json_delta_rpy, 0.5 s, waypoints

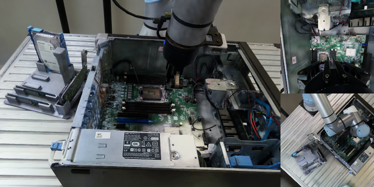R 372 1 117, -21 1 -98, 98 -4 -21, 14. Camera 762 -104 473, -70 5 -71, 2 100 6

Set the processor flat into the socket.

{"arm": {"position": {"x": 2.0, "y": 0.0, "z": 14.0}, "rotation": {"roll": 0.3, "pitch": 0.0, "yaw": 0.0}}}
